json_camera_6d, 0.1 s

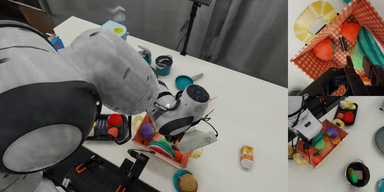R 143 194 783, -3 60 80, -94 26 -23, 24. Camera 871, 0 -60 -80
{"arm": {"position": [0.143, 0.194, 0.783], "rotation": [0.346, 0.759, -0.552, -0.938, 0.262, -0.227], "gripper": 0.024}}

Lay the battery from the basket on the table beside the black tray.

{"arm": {"position": [0.166, 0.195, 0.799], "rotation": [0.543, 0.694, -0.473, -0.830, 0.357, -0.429], "gripper": 0.024}}
